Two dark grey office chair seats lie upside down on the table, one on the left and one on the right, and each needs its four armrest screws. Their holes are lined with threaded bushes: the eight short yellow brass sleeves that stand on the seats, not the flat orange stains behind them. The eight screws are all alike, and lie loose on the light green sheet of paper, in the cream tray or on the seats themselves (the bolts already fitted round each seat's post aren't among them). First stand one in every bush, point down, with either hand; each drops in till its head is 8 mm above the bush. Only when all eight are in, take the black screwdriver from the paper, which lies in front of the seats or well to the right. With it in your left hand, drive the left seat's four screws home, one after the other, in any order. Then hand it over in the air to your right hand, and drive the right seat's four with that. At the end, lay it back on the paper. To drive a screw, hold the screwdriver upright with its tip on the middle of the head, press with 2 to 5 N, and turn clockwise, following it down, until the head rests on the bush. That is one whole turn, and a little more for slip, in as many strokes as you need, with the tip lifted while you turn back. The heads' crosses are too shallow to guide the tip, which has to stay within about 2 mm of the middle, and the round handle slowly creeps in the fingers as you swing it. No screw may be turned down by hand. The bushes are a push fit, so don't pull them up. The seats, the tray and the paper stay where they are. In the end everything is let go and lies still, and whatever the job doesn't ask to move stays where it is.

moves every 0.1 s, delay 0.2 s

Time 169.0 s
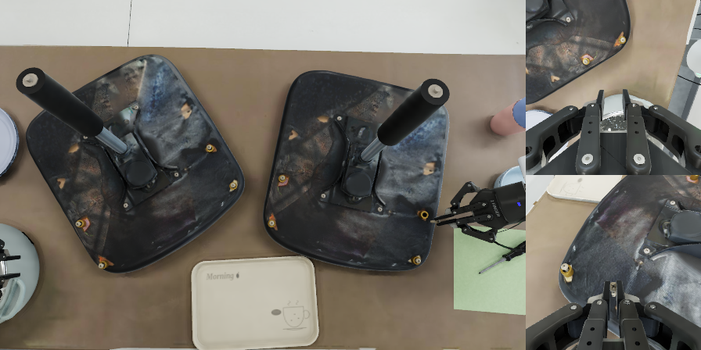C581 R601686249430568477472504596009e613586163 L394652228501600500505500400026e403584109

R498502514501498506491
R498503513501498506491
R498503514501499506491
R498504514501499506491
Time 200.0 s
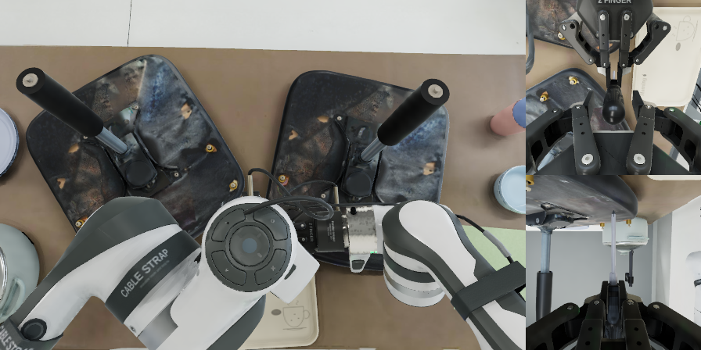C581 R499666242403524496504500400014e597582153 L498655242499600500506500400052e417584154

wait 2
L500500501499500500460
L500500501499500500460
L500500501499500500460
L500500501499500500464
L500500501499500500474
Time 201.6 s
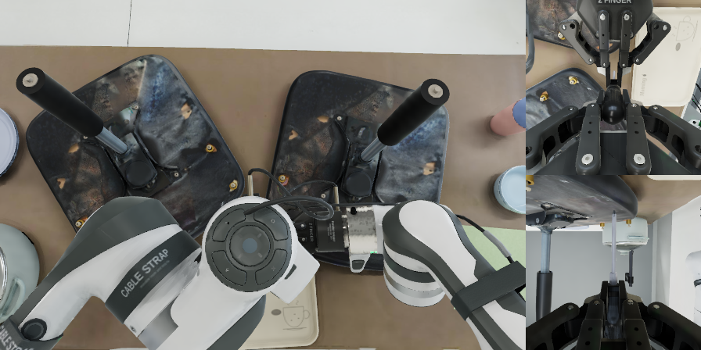C581 R499666242403524496504500400014e597582153 L498655242499600500506500400026e417584154

hold
hold
hold
hold
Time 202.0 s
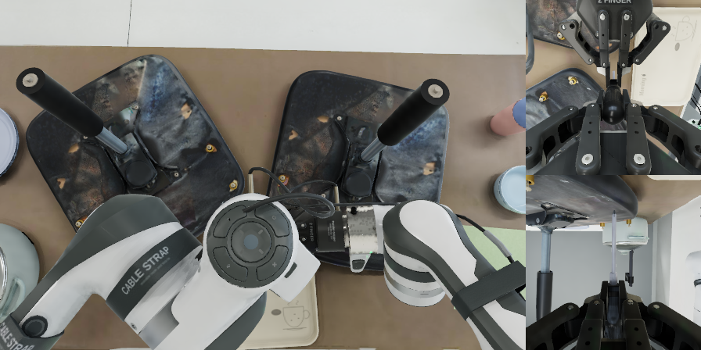C581 R499666242403524496504500400014e597582153 L499655242499600500506500400026e417585155

hold
R499500500499499500531
R499500500499499500531
R499500500499499500531
R500502502500500500522
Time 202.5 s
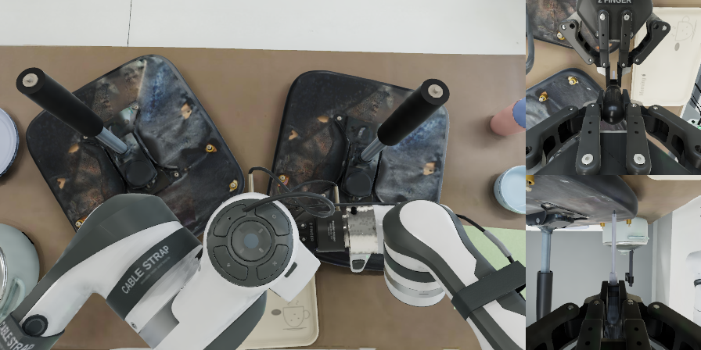C581 R499666242403524495505500400019e597582153 L498655242499600499506499400026e417585155

R501503503500501499511 L504499497
R501503503 L505498496
R501503503 L505498496
R500503503 L504498497
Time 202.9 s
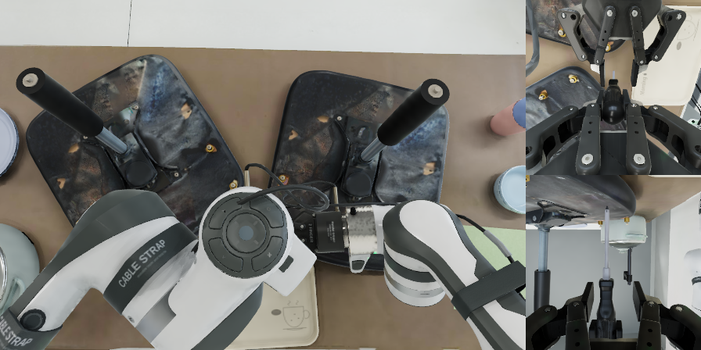C581 R498665241403523495505499400045e597582153 L497655243499600499507499400026e417585156

R500503503 L502499498
R500503502
R500503502
R499502501
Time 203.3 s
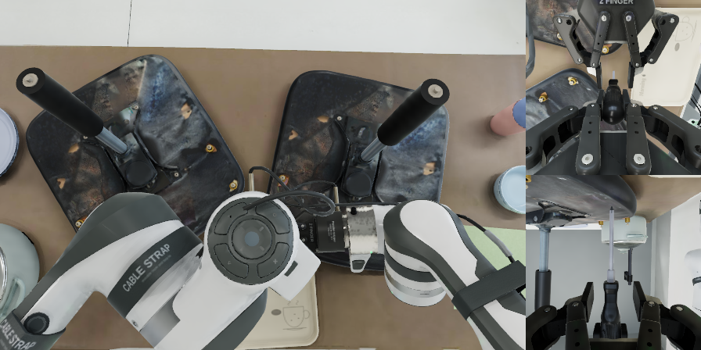C581 R499665242403523495505500400045e597582153 L499655242499600499506499400026e417585155

R499501501
hold
R509499501
R520496501
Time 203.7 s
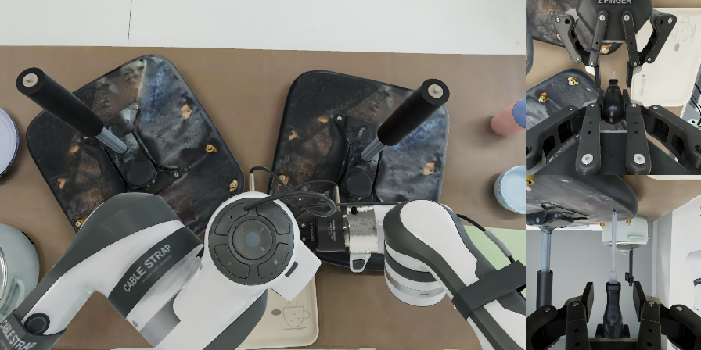C581 R499666242403524496504500400045e597582153 L499655242499600499505499400026e417585155

R534493502500499499500
R545489501499499499500
R551484499499499499500
R553482496499500498500
R552482493500500496500
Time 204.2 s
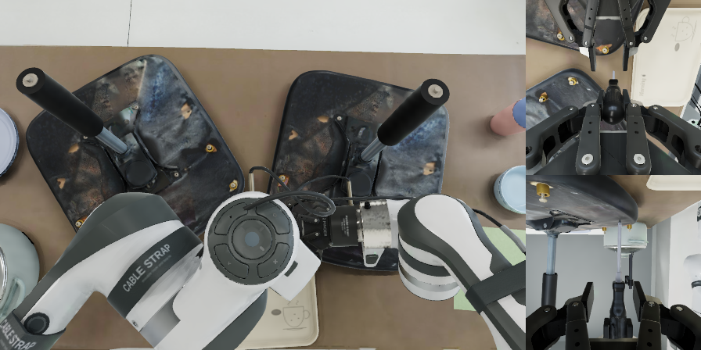C581 R507667245404527495505500400045e598582152 L499655242499600499506499400026e417585155

R551483490500500495500
R550483489500500494500 L496499507501498500490
R550484489500500494500 L492497514501495500490
R550484489500500494500 L489496520500493500490
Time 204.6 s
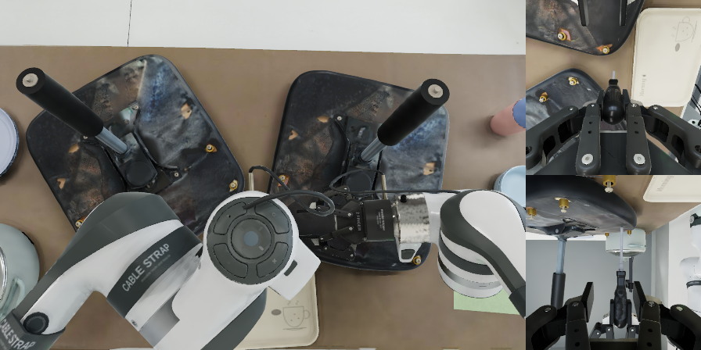C581 R522664247405532496505500400045e601581149 L499655242500600499506499400026e417585156

R545486489499500495500 L485497530500488500490
R539487489499500495500 L483498539500485500490
R532489489499499496500 L484501542500485501490
R524490489 L485506545499485500490
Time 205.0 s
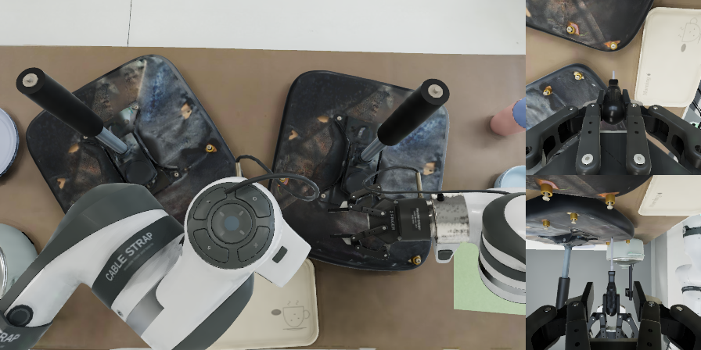C581 R537662247408539496504500400045e603580144 L495654247500600501512501401026e416585157

R518490490 L488510543498485500490
R514490491499499500500 L490512540498486500490
R512490491 L493511534498488501490
R509489492 L495511528498491501490
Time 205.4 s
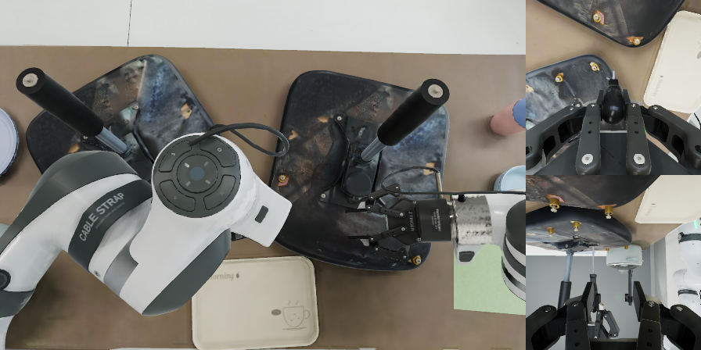C581 R544661247410543496504500400045e604580142 L489654258501600502527501404026e416586162

R507489492 L497511522498492501490
R506489492 L497511518499494501490
R505489492 L497511516499494501490
R505489492 L498509514499495502490
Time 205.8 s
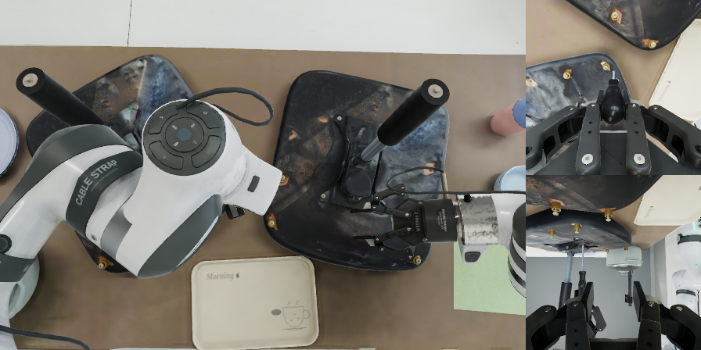C581 R546662247410543496504500400045e604580142 L487657265502600501535500406026e416589167

R504489492 L500510513499496501490
R503489492 L501511511500497501490
R503489492 L502510510499475501490
R503489492 L502509508500453501490
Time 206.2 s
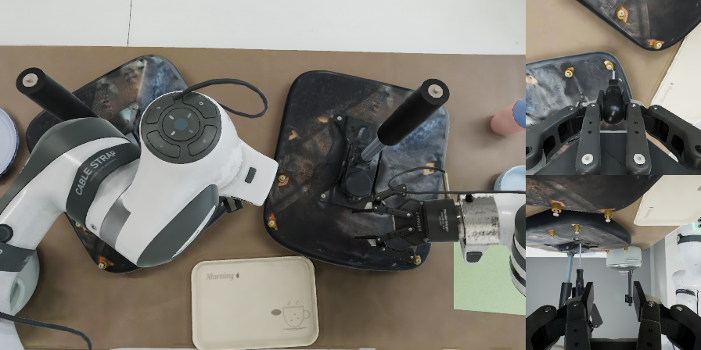C581 R547662247410543496504500400045e604580142 L485658267501600500538500407026e416589169

R503490494 L502508507500436501490
R502493496 L503507506500429502490
R500497497 L504507504499427501490
R499500498 L504507504499425501490
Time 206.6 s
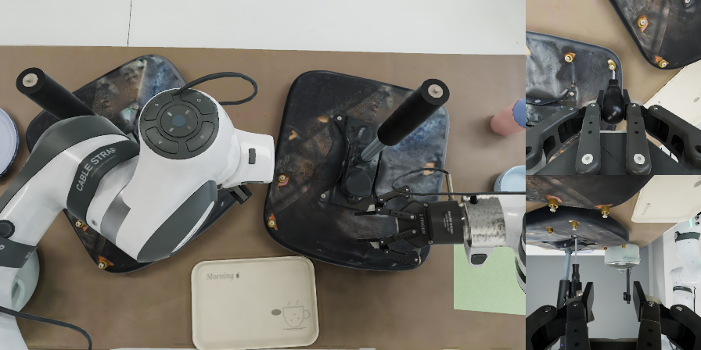C581 R548659245409542495505500400045e604580141 L485659268501600501575499434026e416590169

R499503499 L503506504499425501490
R499503499 L503505503499425501490
R499503499 L504504502499424500490
R499503499 L505504502499424500490
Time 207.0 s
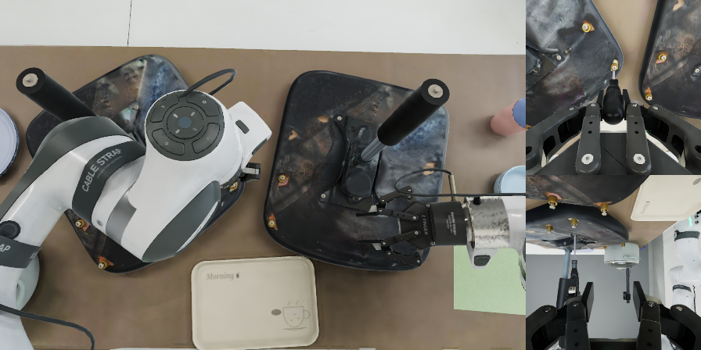C581 R548658245409542495505500400045e604580140 L485660269500600501600500505026e417590169

R499502500 L505503501499424500490
R499502500 L506503501499425499490
L506503500499424499490
L506503499499424499490
